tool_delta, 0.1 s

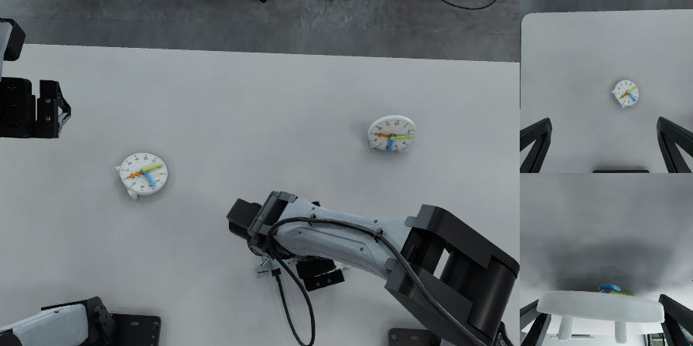R 119 777 145, 45 89 11, -25 1 97, 98. L -311 477 273, 1 89 46, 100 1 -5, 98. Camera 798, 0 93 36, 100 0 0

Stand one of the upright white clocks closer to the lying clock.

R500500500500500500496 L500500500500500500501
